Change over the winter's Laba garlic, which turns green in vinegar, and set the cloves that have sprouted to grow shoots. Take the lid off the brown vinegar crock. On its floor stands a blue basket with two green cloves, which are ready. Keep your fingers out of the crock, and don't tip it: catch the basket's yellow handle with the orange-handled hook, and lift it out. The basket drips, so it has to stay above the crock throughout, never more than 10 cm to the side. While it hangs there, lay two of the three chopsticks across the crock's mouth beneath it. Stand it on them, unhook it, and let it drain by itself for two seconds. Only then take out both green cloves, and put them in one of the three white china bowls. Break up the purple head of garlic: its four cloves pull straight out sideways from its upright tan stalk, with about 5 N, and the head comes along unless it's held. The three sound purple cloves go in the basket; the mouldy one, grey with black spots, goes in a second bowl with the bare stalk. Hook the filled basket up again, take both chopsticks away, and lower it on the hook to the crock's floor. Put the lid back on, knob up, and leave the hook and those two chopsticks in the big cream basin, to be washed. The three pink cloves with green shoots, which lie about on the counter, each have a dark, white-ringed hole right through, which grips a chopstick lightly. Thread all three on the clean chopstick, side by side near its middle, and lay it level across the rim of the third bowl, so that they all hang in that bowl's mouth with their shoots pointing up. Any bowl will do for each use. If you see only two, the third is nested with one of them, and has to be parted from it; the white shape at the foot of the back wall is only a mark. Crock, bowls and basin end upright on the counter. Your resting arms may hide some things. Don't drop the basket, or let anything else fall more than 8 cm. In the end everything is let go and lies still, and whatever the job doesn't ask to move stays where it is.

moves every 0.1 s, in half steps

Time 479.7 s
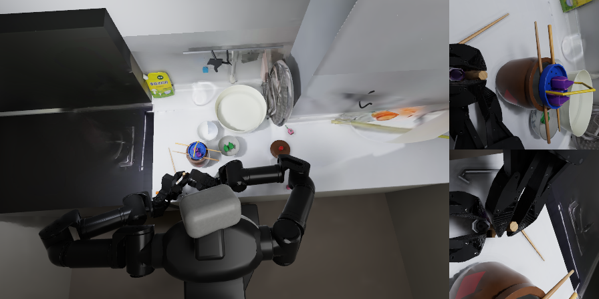C573 R448800301436571528540500592022e571736290 L446790307532564570591499460013e356710227

R519504492 L493502503
R522504490 L491502505
R524506488 L487504506
R526508487 L482506507
R521510488 L479508506499496506490
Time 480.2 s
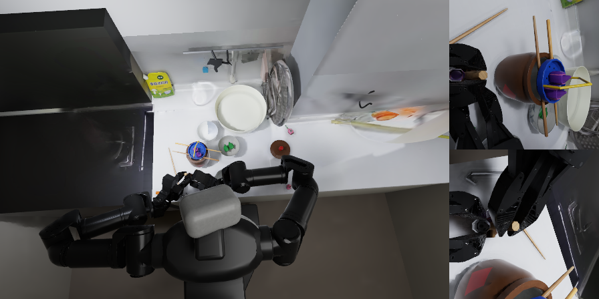C573 R451800300435571528540500592022e575735289 L446790307532564570591498459013e356711227

R515512490 L476508509501496507490
R505502496
L503500497
hold
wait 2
R507478499 L503500500500500500518
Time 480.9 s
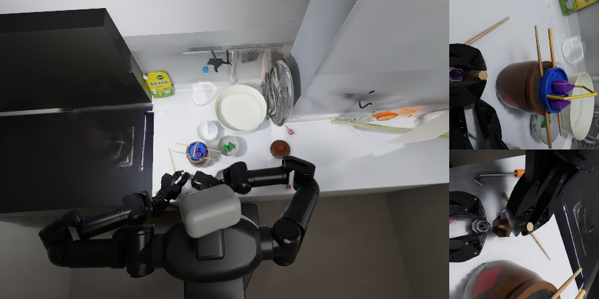C573 R453801299436572528540500592022e576735289 L444790307530564570592500460013e355710227

R513456497 L502500499500500500518
R528420516500500500490 L502500499500500500515
R548398531500498497490 L500500500500500500506
R555384548 L503498500500522500518
R556384547504498499490 L504498499500542500517
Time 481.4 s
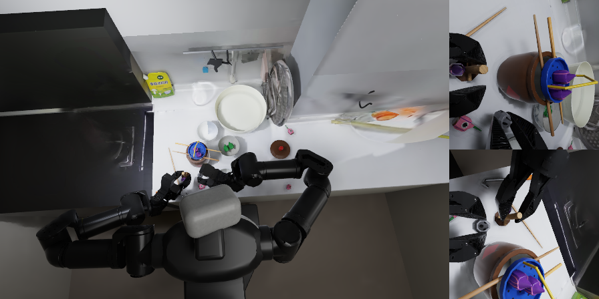C573 R464780302438574525538501592022e585721290 L447790306540564565586498449037e355708227

R559388550 L489500506503558503513
R557386557503498497490 L491500505501572502505
R557394570502498496490 L485500507503576503500
R552398586503498497490 L488498507504576502500
R549420607502500496490 L491498508504574502486
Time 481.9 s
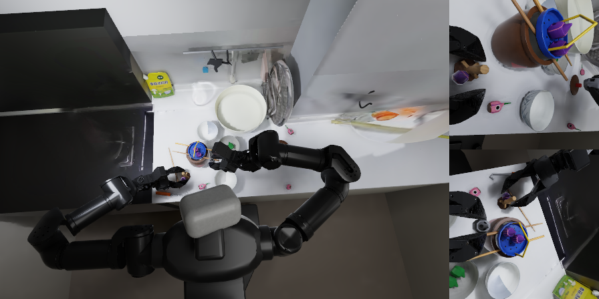C573 R479756316440577521534501594022e594702289 L447791303573565523532499405044e355705229

R540436619502498496490 L495498509503574500486
R526466631501498494490 L498496510503574500489
R515486632501498494490 L500496510503574497495
R493520622499496493490 L500494510503562497500e548596562
R481544613498496491490 L502496512502548499500e547578555
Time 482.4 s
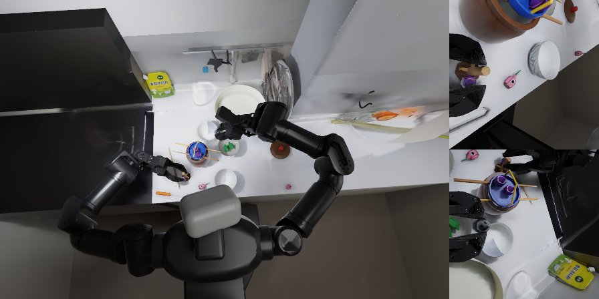C573 R483753348444581519530499595021e585697296 L445791301571565473466499406032e362725242

R458572585497496493490 L506496511502524496468
R446588570497498493490 L504498512502504499468
R436602544495496494490 L498500504500498500478
R432606534495498494490 L500500503500500500487
R443590525496498495490 L500500503500500500487
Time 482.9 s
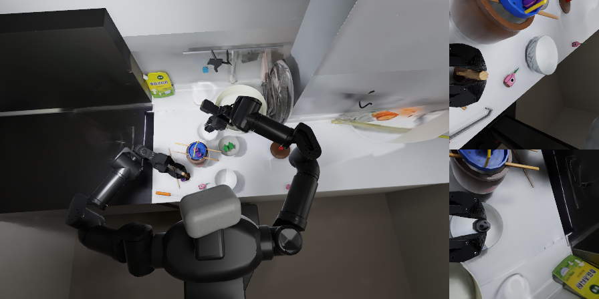C573 R468775363448584515527500596021e565703305 L446790302570564469460500408014e366730246

R452572521497498497490 L500500500500500500487
R480540514
R494516502
hold
hold
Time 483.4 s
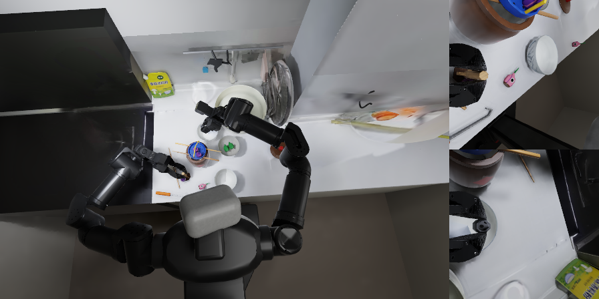C573 R464782366449585514527500596022e558706307 L446790302570564469460500408014e365728244

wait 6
R499520498 L500494503500478500490
R496538498 L502490506500456500490
R499558496 L499494498498438501490
R500564497 L499500496498426501490
R502556496 L496504488497424503490
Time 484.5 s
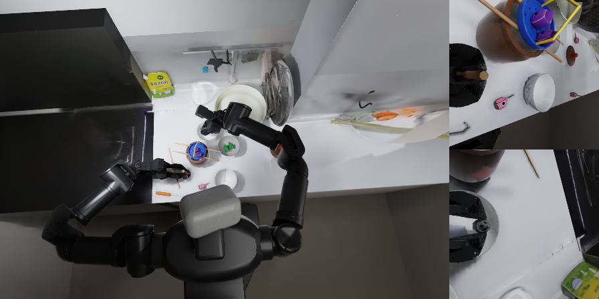C573 R463792366448584514527500596022e556711306 L446789307576563512514501401014e357714232

R502544496 L496504485497424503490
R502522499500500500514 L496506485496424501490
R503508500499500498509 L499508483494424499490
R501500502500500500506 L502506483494424499490
L505504483496426498490
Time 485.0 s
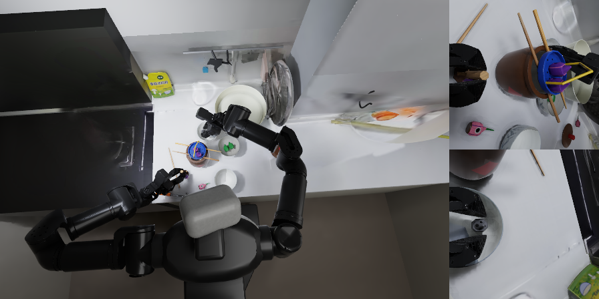C573 R463796365449585514527501596030e555713306 L443789309546564561579502438014e354700226

L509506485497440497490
L513512484496454495490
L511508491499476496514
L514504491499496496512
L503502497499500498509
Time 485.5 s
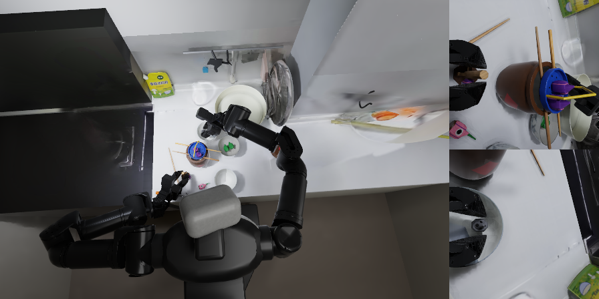C573 R463796365449585514527500596030e556713306 L444790307529564571593501462022e356711226

hold
hold
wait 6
R509480498
R516460495
R524428498500500500506
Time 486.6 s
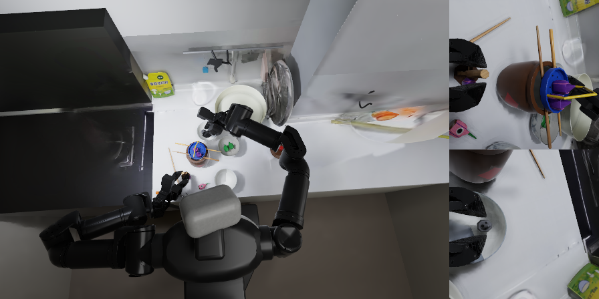C573 R466792364449585513527501596030e559710305 L444790307529564571593500462023e356711226

R532408498501500502506
R539390504
R548384508
R542380492503502503500
R540384473504504505500
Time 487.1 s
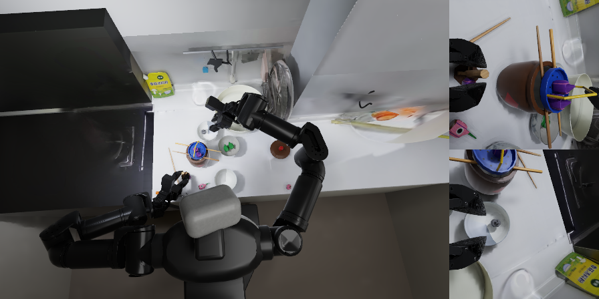C573 R477765362448584515528501596035e571698303 L444790307529564571593500462023e356711226

R519410431503502507500
R500434402505504509500
R485464380503502510500
R480480377503502510500
R478494374502504509500
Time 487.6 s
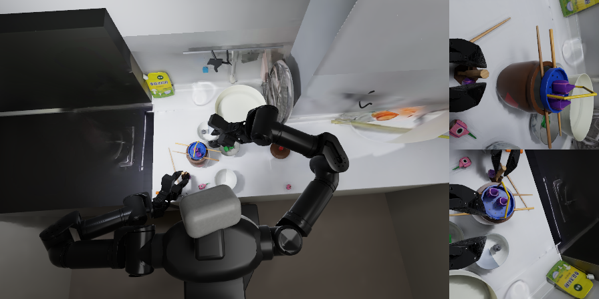C573 R476752336443579521533499594035e585699296 L444790307529564571593500462023e356711226

R473500375502504509500
R470514375502502509500
R467526377502502509500
R464552385499502506500
R460572391499500506500
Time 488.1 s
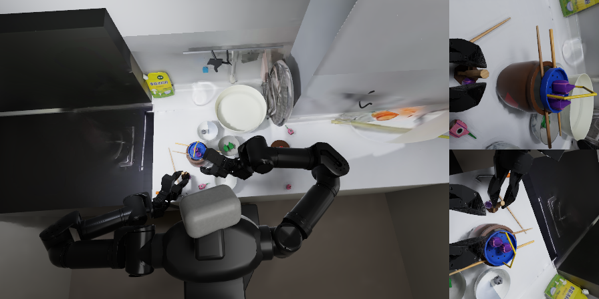C573 R468758308438573527538498592035e588709293 L444790307529564571593500462023e356711226

R456594417
R455612438495498504500e468576498
R456620468
R461628477
R467608485
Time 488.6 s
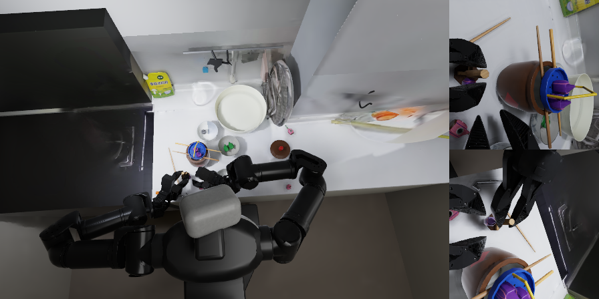C573 R457782300435571528538498592035e580725292 L444790307529564571593500462023e356711226

R475588485
R487548493
R498518494
hold
hold
R488508504500508500500 L501500502500506500500
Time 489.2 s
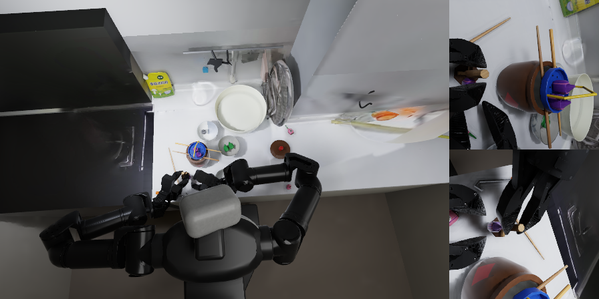C573 R454793299436572527539499592035e576732291 L445790307530564570592499461023e356711226

R478516510500514500500 L501500504500510500500
R469524507498510501500 L493498508501510502500
R469530510498508501500 L495496509501512502500
R475532510 L495498509501506502500
R478532508 L493498508
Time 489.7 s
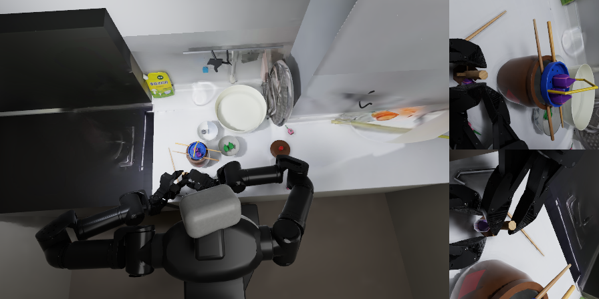C573 R447799302438571532546500589035e570737290 L445791307536565567589499454023e355708226

R488520504499500498474 L495498504
R496508498499500498474 L497498503
R499502498500500500481 L498498504
R500502500500500500489
R502504499499500498489
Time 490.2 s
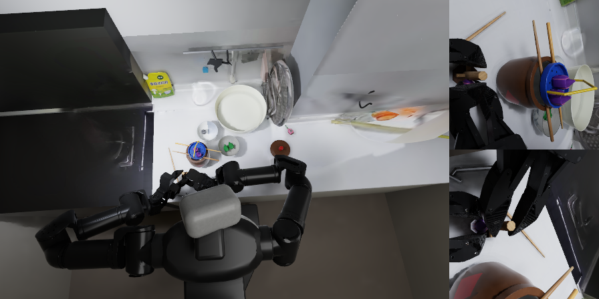C573 R446800302438572532546500589021e568738291 L445790307536564568589499454023e355708226

R500502497499500498489
hold
hold
L500500500501500502476
L500500500500500500476
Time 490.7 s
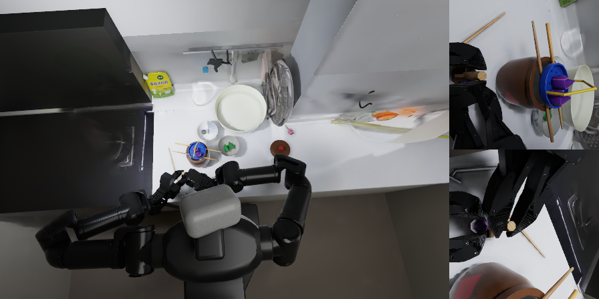C573 R445800302438572532546500589021e568738291 L444790308535564568589500454016e355708226

L502500499500500500484
L499500498500500500487
L499500498500500500487
L500500500500500500487
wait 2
R504502499
R506502498
R506502495
R508502494
R509502492
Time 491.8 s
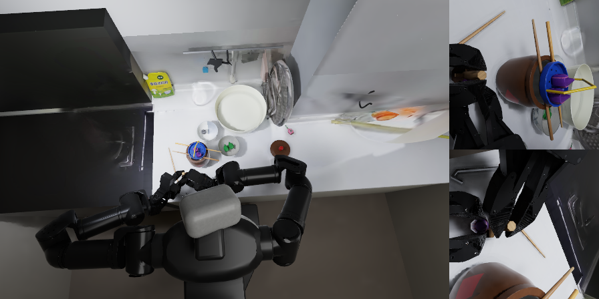C573 R446800302438572532546500589021e568738290 L445790307536564568589499454013e355708226

R509502492
R509504495 L496502501
R510506497 L494502502
R508506494 L493502503
R507506489 L493502503
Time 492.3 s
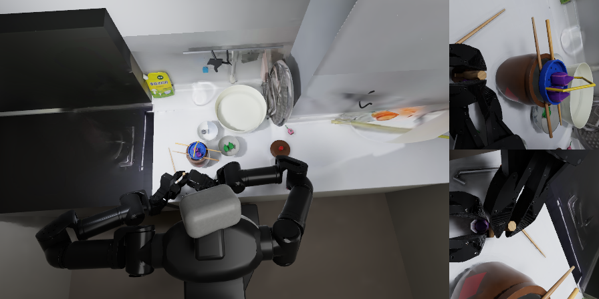C573 R447800301438571532546500589021e569738290 L446790307537564567588498453013e355708226

R510504490 L491502505
R513502494 L491502505
R518504491 L489502506
R521506488 L487504506
R524508485 L484506508
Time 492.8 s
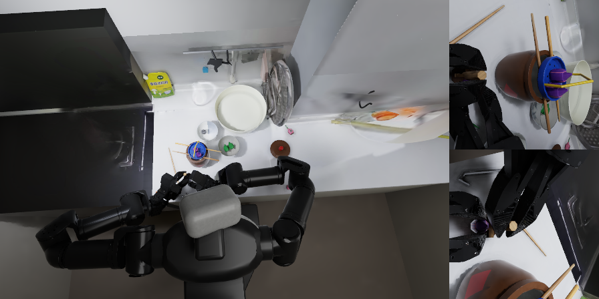C573 R449799300437571533546500589021e572737289 L448789306539564567588496452013e355708226

R526510484 L481506508502498506490
R521510488 L478508510501496507490
R515512490 L473508511501496507490
R514512491 L472508513502496509490
R512512493 L470508514502496509490
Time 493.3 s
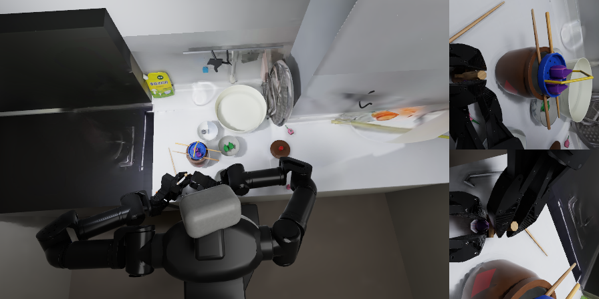C573 R450799299437571532546500589021e573737289 L449789305540564566587495452014e355709226

R512512493 L471508516503496507490
R512512493 L471508516503494507490
R512512493 L470508514502494509490
R512512493 L470508514502494509490
R512512493 L471508516502496509490
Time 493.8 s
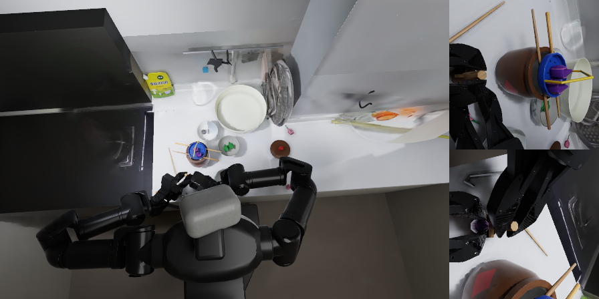C573 R450799299437571532546500589021e573737288 L449789305540564566587495452014e355709226

R512512493 L471508516503496507490
R512510493 L471506516503496507490
R512512493 L470508514502494509490
R512512493 L471508516502494509490
R493512503 L471508516503496507490
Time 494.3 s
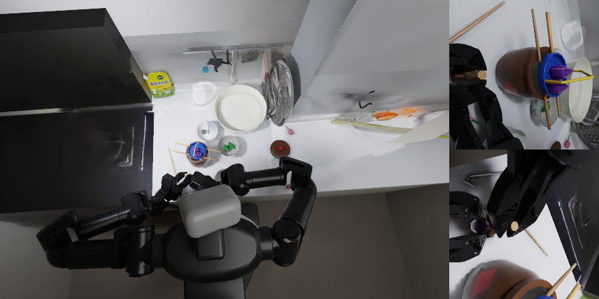C573 R450799299437571532546500589021e573737289 L448789305539564566588496452014e355709226

R473510514 L471506516503496507490
R480508511 L476504512502496506490
R492506506 L497500503
R498502501
R500498500
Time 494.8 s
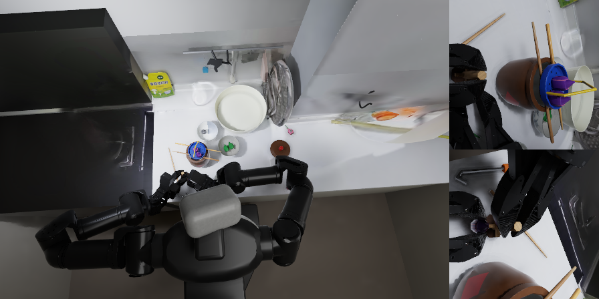C573 R447800301438572532546500589022e569738290 L444790308535564568589500454013e355708226

R503500503
R504502505
R500502500
R496500495
R497504497
